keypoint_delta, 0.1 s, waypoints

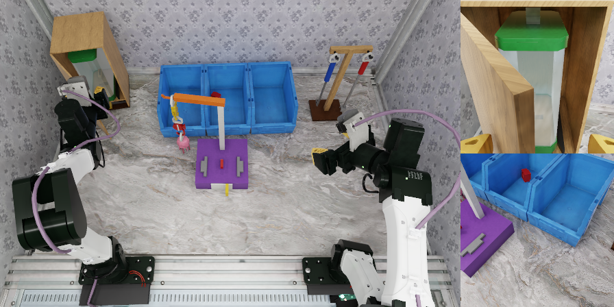R 245 666 410, -50 50 70, 81 -1 59, 93. L -411 714 607, -20 13 97, 98 1 21, 55. Camera 943, 0 87 49, 100 0 0

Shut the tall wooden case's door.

R499500500497501497505500502 L536507549489503499499503498
